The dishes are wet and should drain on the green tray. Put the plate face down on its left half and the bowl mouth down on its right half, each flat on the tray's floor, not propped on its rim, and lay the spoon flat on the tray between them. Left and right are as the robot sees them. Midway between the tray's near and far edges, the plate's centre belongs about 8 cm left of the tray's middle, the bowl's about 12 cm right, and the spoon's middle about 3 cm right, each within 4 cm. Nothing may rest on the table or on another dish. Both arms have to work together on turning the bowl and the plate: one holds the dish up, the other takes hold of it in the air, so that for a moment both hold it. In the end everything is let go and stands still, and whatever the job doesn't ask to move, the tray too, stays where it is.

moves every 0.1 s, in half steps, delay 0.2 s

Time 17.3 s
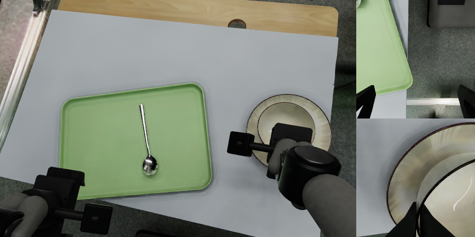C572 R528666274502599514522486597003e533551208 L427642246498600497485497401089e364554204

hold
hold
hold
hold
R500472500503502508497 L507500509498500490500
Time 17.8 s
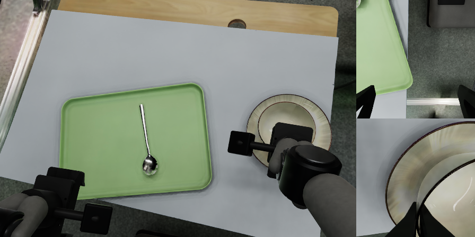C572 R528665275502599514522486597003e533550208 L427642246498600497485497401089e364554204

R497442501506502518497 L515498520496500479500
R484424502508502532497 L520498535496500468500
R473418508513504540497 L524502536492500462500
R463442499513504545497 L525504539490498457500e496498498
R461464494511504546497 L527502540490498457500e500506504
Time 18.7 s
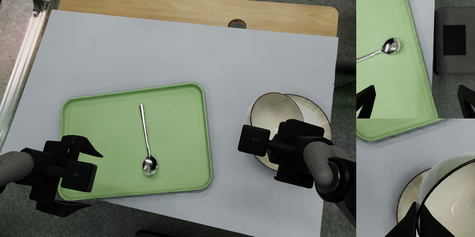C572 R518649274458587525528486595003e544546197 L437639261546588490482498402089e362556204

R448478495510504548497 L540500534491504455500
R447476497511502546497e527544483 L540500534491502455500
R450476496511502546497e524550484 L544500530489502454500
R451480492510502548497 L546500529489502454500
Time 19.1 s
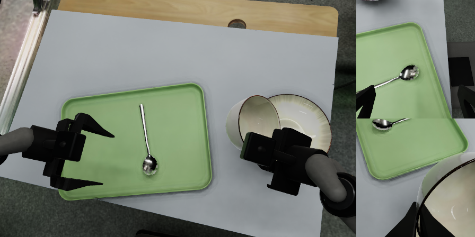C572 R508646273433567531533489594003e549553194 L444639270571569485481498402089e363567208

R454482491510502548497 L556500533491502455500
R453478497510504548497 L566498535491502455500
R456478501511504546497 L577496533490504452493
R457474503513504547497 L582496531490504452493
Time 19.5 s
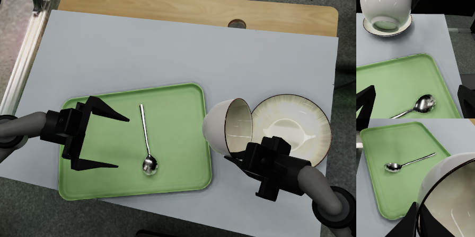C572 R498643271415540534535493594003e552564192 L452638278589543481480498402089e370583212

R458476502510504543497 L577496524492502457494
R462480501508502538497 L570494519494502463500
R475484502506502527497 L550494515497502472500
R483482508505504519497 L536494511498502480500
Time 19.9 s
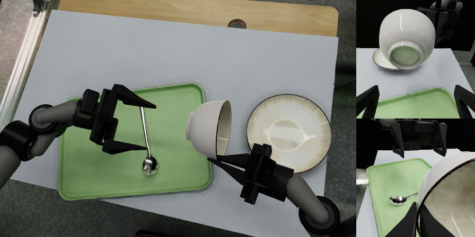C572 R490639270408511537537498593003e552575192 L466638285597514478478499402080e383599217

R493482510504504511497 L520494504498502488500
R500484511504504506497 L508496501
R502486512
R502486512
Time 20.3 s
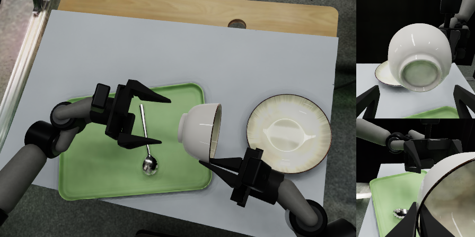C572 R487639269407502537537500593003e551580192 L471637287597502477477500403080e392604219

R502486512
R502486512
R501488509
R500492504
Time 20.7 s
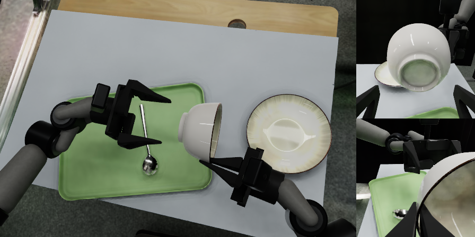C572 R487639269407501538538499593003e551581192 L472637287597502477477500403080e392605219

R501494503
R501496503
hold
hold
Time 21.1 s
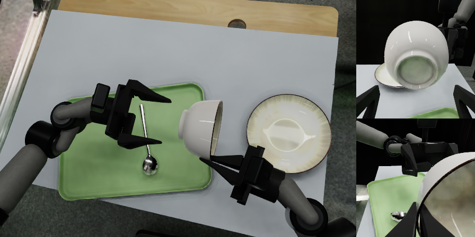C572 R487638270408500539539499592003e551580192 L472637287597502477477500403080e392605219

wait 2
L514500497
L528500495
L533500494
L531502494
L524500495
L519498495
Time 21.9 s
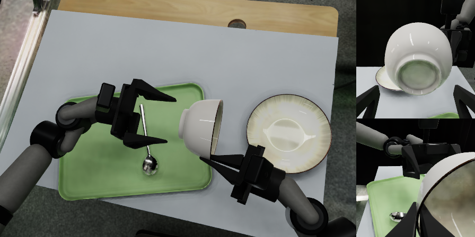C572 R487637270408500539539499592003e551580192 L475636287598501478478500402080e393605220

L518500494
L518502494
L517500496
L515500496
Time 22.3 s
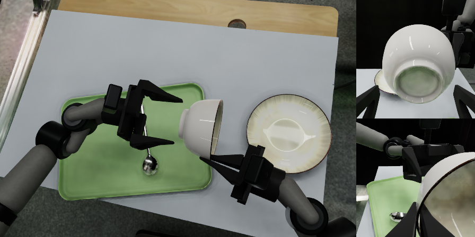C572 R487637270408500539539499592003e551580192 L478636286598500478478500402080e394606220

L515502496
L515502496
L510502498499500502460
L507500499499500502460
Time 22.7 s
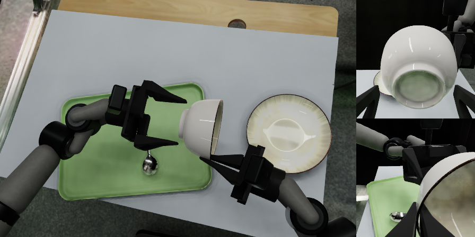C572 R487637270408500539539499592003e551580192 L480636286598500478478501402080e395606220

L505500498499500502460
L504500500499500502460
L504500500499500502460
L504502500499500502460
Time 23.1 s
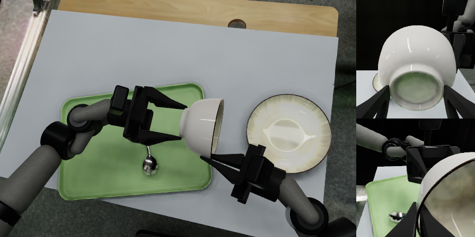C572 R488637271408500539539499592003e551580192 L480636285598500478478500402057e395606220

hold
hold
hold
hold
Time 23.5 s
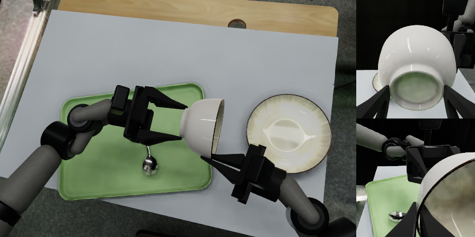C572 R488637271408500539539499592003e551580192 L481636285598501478478500402057e395606220

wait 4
R496500498500498500523
R496500498500498500523
R498502499500500500517
L497494503
L497494503
L497496501
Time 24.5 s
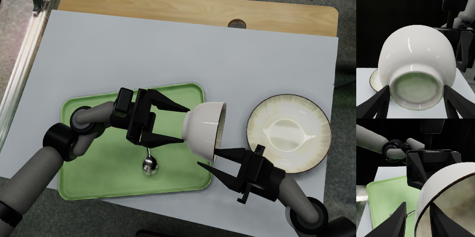C572 R487637271408500539539499592025e551580192 L481638284597502478478499403057e395606220

L497496501
R522502490 L497496501
R542502483 L499496502
R566504478501502492500 L497502503502498510490
R577512478503504484500 L492506503502496520490
R569518482508504471500 L484512506503492534490
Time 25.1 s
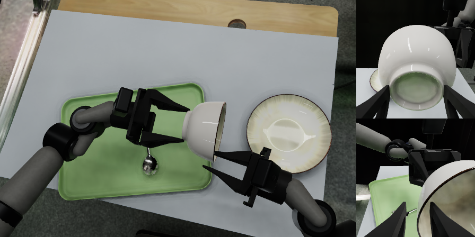C572 R491637269407500538538498592025e552579191 L482638285598502478478499402057e394605220

R558524486511502459500 L478518510503490543490
R555522493514504456500 L474520510506490546490
R556520496515504454500 L475516513507490544490
R558522492513504454500 L476514511505490544490
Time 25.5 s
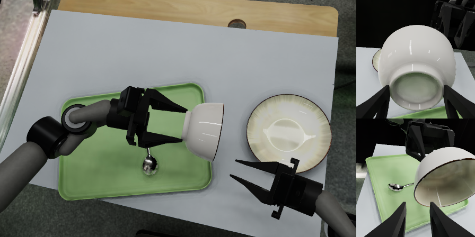C572 R503641265410516540538484591025e555573188 L480640285595525483484495401057e388598221

R560522493513506454500 L476514511505490544490
R559520495515506454500 L476514511505492544490
R555520493514504456500e509466480 L477512514507492544490
R547518492514502458500e509468478 L479512513507490544490
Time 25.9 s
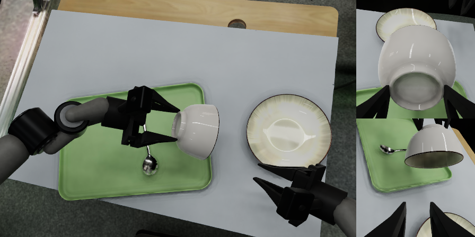C572 R514645264421540547533463587025e556565187 L476645286584554489492493401057e383587223

R551518492514504456500 L479510513508490543490
R553518492513504455500 L479510513506490542490
R551518493514504456500 L484510513506492542490
R548518495514504456500 L493506510506494537490
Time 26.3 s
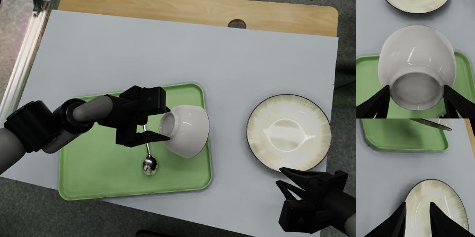C572 R525650262438558553521447582025e557558183 L470649288563578497502494400057e384579226

R543522490514502458500 L495504511506494533490
R535524493514502458500 L493504510505496524490
R530530496514504456500 L491502511506496518490
R516534498512502462500e507518494 L492504509503496508490
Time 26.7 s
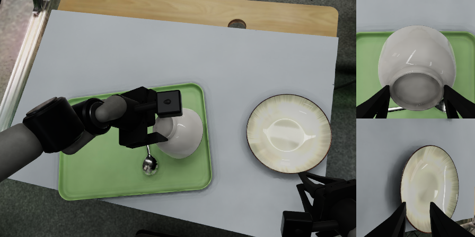C572 R534655261457568560507436577025e556554182 L468651288543590499506496400057e390574229

R502536501512500468500e508530497 L496500509
R500532496507500479500 L495502507
R497532486502500486500 L495502507
R497514497501498492500 L495502507
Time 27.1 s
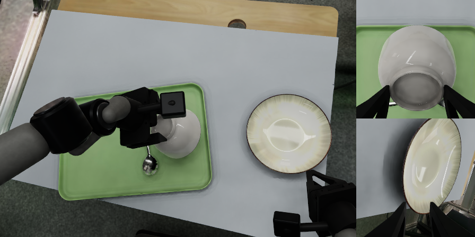C572 R539661262481570568489429570025e557557181 L467652288537593501508498400057e392573230

R489502500e504508495 L497500507
R494500499e506506492 L498500506
R497502497
R503506493
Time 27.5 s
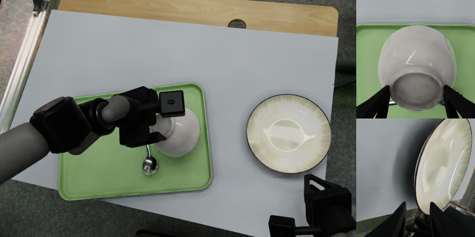C572 R539664261485571569485429569025e557559182 L467652289536593501508498400057e392574230

R502504494
hold
hold
hold
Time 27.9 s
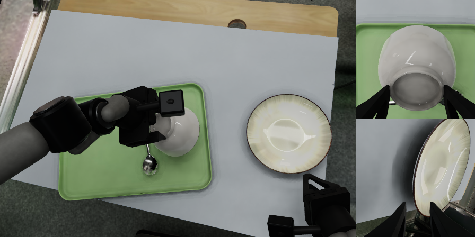C572 R539664261484570569485429569025e557559182 L467652289536593502509498400057e392574230

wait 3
R498512510 L504510502500500515490
R496526520502502501500 L507518503497500532490
R496530524 L519514502498504536490
R491526522 L525512498497504533490
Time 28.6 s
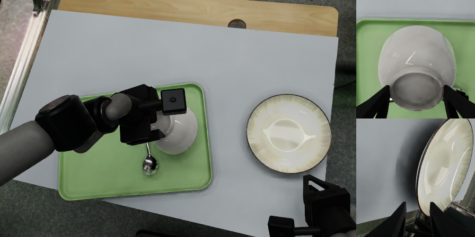C572 R539665261484571569485429569025e557560181 L466653290533594503510500401057e393574231

R495520522e504532500 L518516499497502532490
R498516521e507530494 L513518501497502532490
R498518506 L510518498498502519490
R501520498 L510514498
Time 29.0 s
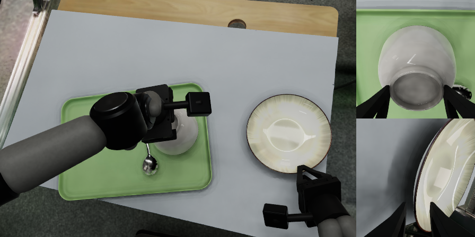C572 R538669267484569570485428568025e557567184 L469658291505600501509500400057e410572235

R499512506 L502516496
R504506511 L493516501
R497504512e505516493 L493508501
R500508511e506518492 L498504499
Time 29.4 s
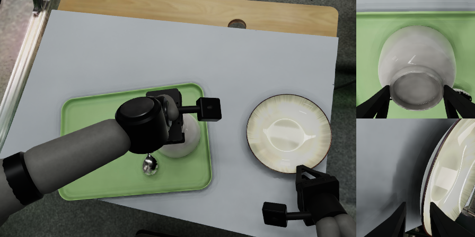C572 R538672267484570569486429569025e557570184 L470661290499600500508500400057e417573236

R497510503
R501514498
R498508504
R505504504499502497475 L498502499500500500522
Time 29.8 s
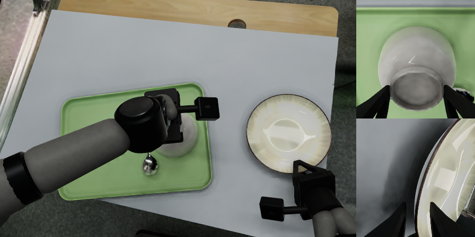C572 R537673269484570570486428568025e557572184 L470662290499600500508500400057e417573236

R500500504501500498474 L498502499500500500522
R500498504500500500488e502506494 L498500499498500499519
R502506496
R498508495
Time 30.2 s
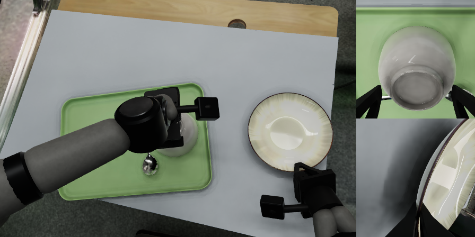C572 R537673270485570570485428568003e557572184 L470662291499600501508501400076e417573236

R498506495
R498504495
R500504496
R498504495
R498504495
R499504497
R501504498
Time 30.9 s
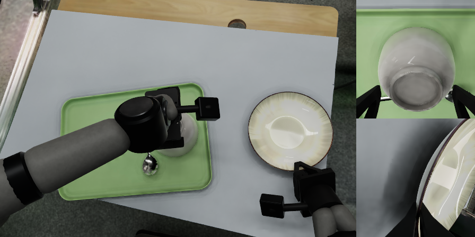C572 R537673271485570570486428568003e557573184 L470662290499600500508500400077e417573236

R501504498
R502504496
R501502498
R499468497505500498497 L500474500
R497436497511498496497 L500446500
R484390506523498497497 L495406507
R479354528534500493497 L487384510499498497500
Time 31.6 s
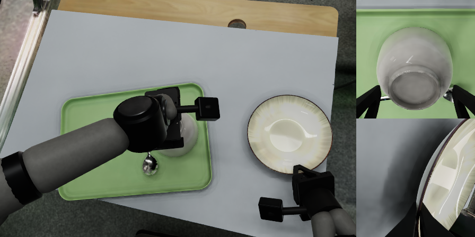C572 R536673267484571569485430569003e558571182 L470660290500600499508499400077e416571236

R438358543547498492497 L472378520497496492500
R405388540550496489497e503512493 L462380527495494487500
R366426529549492493497e497560512 L457382529494496484500
R344450518545492496497 L460384527494496484500
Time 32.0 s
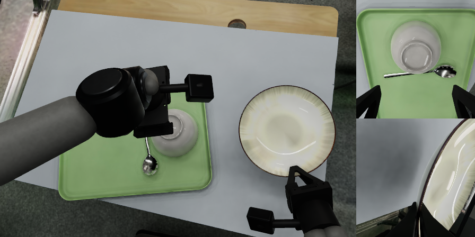C572 R529653267490558581480419555003e559564178 L468637292505600496509496400077e410559235

R346452519546494494497 L466390524494496484500
R337440526548492495497 L470396524492496483500
R350434529547492496497e444598545 L482426523490496483477
R370442525543492497497e442590534 L491452522491494481477
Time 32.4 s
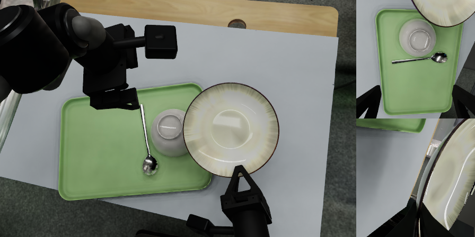C572 R501648267490537592472410533003e555580184 L461614297517598491510489401077e403548232

R419464517529498497497 L503482512492496483473
R445470516523498497497 L508504506492498488486
R472466519518500499497 L506510501493500495494
R488464519513500499497e495508502 L505506498
